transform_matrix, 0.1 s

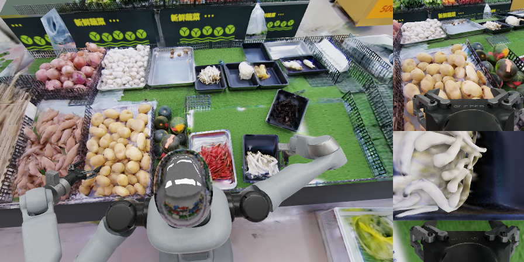R 381 -610 -47, 13 -1 -99, 98 -18 13, 102. L 297 474 285, 76 -29 -58, -35 -94 1, 102. Camera -145 -23 1237, 53 -3 -85, -7 -100 -1
right matrix: 0.180 0.975 0.129 0.381 0.984 -0.181 -0.011 -0.610 0.013 0.129 -0.992 -0.047; gripper: 0.102
left matrix: 0.548 -0.346 0.761 0.297 -0.193 -0.938 -0.288 0.474 0.814 0.011 -0.581 0.285; gripper: 0.102

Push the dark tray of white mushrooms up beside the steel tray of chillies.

right matrix: 0.148 0.981 0.129 0.384 0.989 -0.149 0.002 -0.591 0.021 0.127 -0.992 -0.047
